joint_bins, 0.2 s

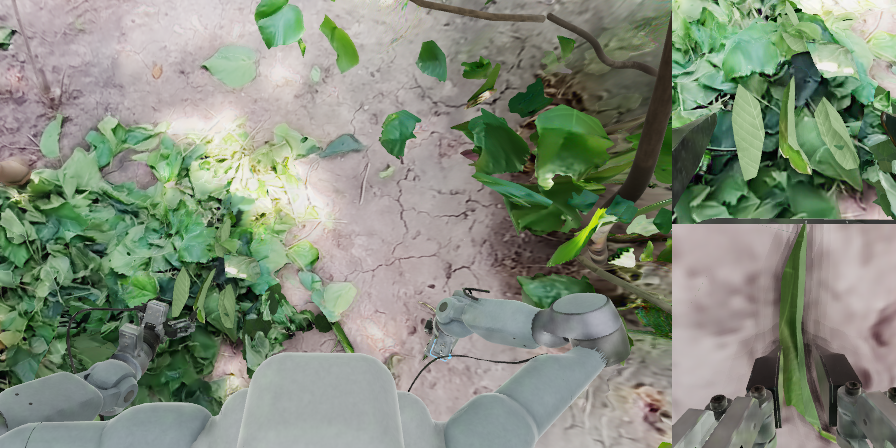R joints -2 41 -98 87 -34 1 -33, 286 -303 30, 1 -1 -100, 41 91 0, 21. L joints 42 7 59 -117 -69 -22 -16, 320 372 263, 72 -19 -66, -26 -97 0, 101. Camera 40 -5 1561, 36 0 -93, 2 -100 1

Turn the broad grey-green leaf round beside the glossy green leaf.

128 128 128 129 128 128 128 0 128 128 128 128 128 128 128 255
